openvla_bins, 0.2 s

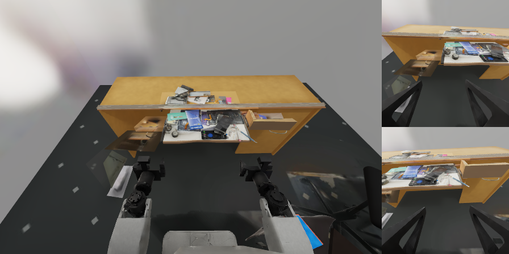R 294 173 657, -1 -47 88, 100 1 2, 89. L -182 163 647, 2 -51 86, 100 0 -3, 89. Base. Camera 725, 0 -63 -77

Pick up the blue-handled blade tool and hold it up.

128 128 128 128 128 128 252 128 128 128 128 128 128 253 128 128 128
